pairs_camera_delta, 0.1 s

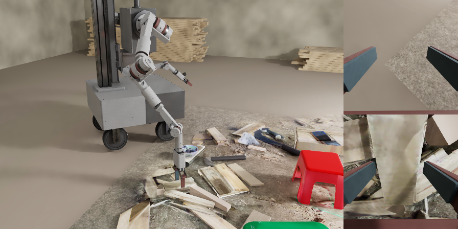R 44 371 1712, 4 96 27, 33 24 -91, 77. L 161 -272 2881, 68 52 51, 39 33 -86, 78. Base. Camera 972, 0 -94 -34

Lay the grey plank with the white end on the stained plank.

R: position x=+0 y=+2 z=+0 rotation rx=+2.1 ry=-0.1 rz=+1.1 grip=+1 | L: position x=+0 y=+0 z=+0
